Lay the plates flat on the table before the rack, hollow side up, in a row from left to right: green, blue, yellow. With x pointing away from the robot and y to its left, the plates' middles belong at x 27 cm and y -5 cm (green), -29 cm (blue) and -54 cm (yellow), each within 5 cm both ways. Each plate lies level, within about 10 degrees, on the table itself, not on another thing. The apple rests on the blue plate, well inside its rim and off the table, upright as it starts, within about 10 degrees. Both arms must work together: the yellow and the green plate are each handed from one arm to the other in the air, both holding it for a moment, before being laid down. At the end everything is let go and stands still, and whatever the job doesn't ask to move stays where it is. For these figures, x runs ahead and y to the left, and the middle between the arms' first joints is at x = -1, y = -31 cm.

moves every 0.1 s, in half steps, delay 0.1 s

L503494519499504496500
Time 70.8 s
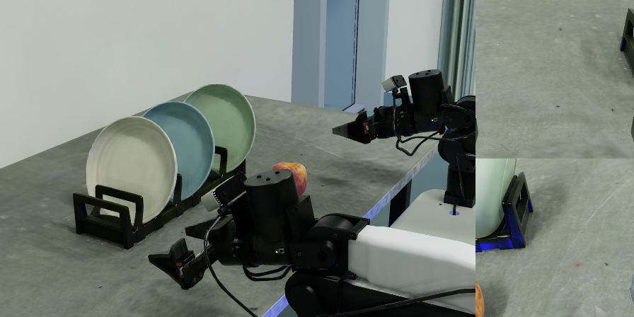C521 R554618597413527540546518587088 L479619473416527546548499588088

L505490539497508493500
L506470572495514489488
L508456596494518485488
L509450619493522481485
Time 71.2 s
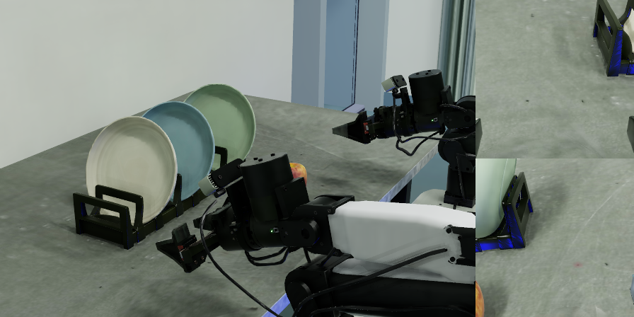C521 R554618597413527540546518587088 L481618483423537553557500582080

L510452625493522479490
L514456629491524477486
L516460630489526476490
L518466628488528474486
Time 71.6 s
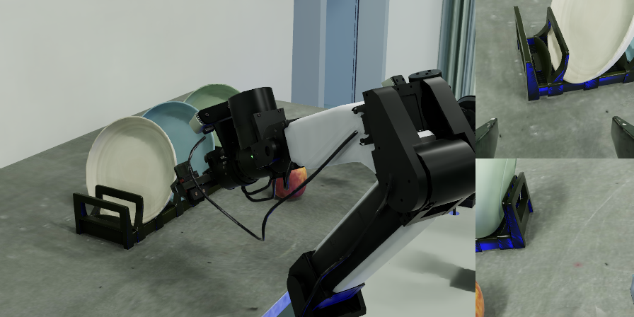C521 R554618597413527540546518587088 L484609508439550562570497572062

L522470628486530472490
L524470629486530472486
L525472625484530471490
L523476610486526474488
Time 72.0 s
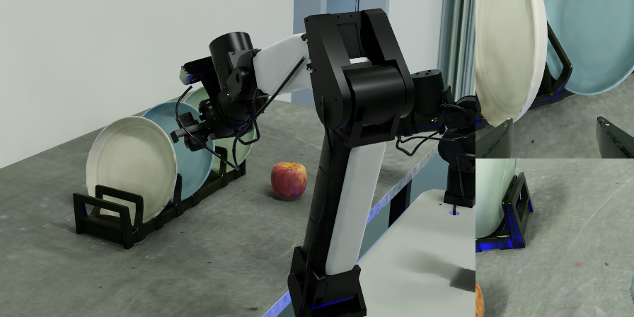C521 R554618597413527540546518587088 L486601533460563566581490558045

L523482596485524478492
L519490578487520480492
L515494563490516484495
L510498542492512489500
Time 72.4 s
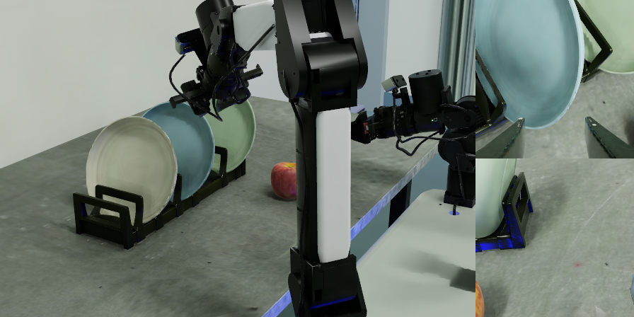C521 R554618597413527540546518587088 L489595553480572566586481547032

L508500529493508491500
L506504513495506495500
L503508505
L502508502
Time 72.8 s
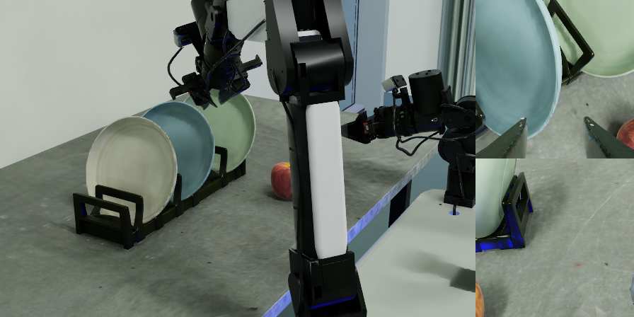C521 R554618597413527540546518587088 L490594556484574565587480544031

L499506504
L499506504
L501508504
L500506502
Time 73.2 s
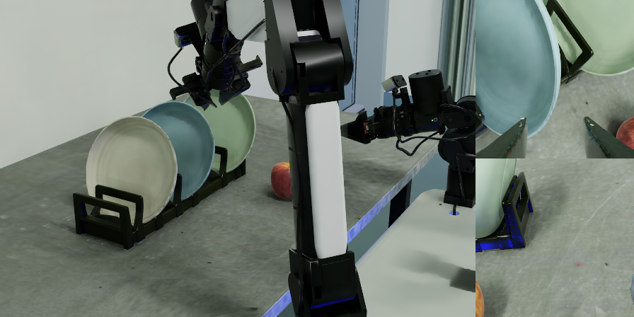C521 R554618597413527540546518587088 L490595557485575565588480544031

hold
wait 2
L498508514
L496518528502498500500
L491532545
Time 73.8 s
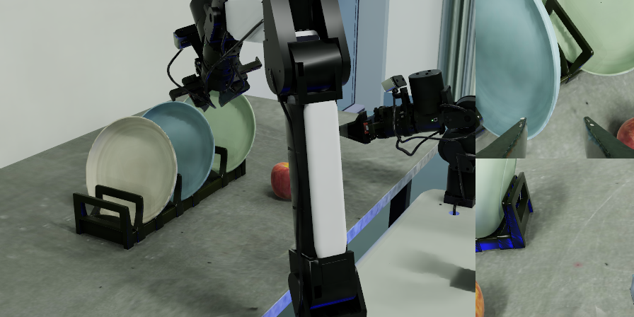C521 R554618597413527540546518587088 L490596558486575564588480543031

L485540561504496499500
L484542556504494499500
L487540547
L491528535
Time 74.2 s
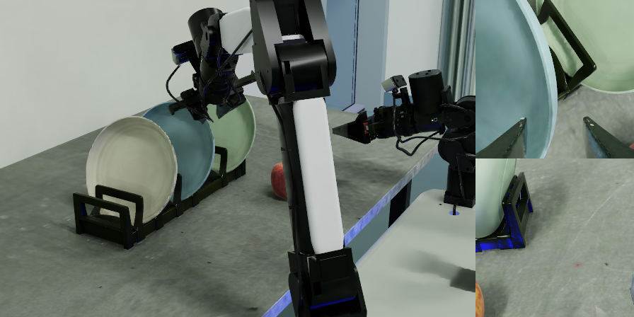C521 R554618597413527540546518587088 L489606569486575565587478544031

L490520529
L491512519
L494508513
L495504507
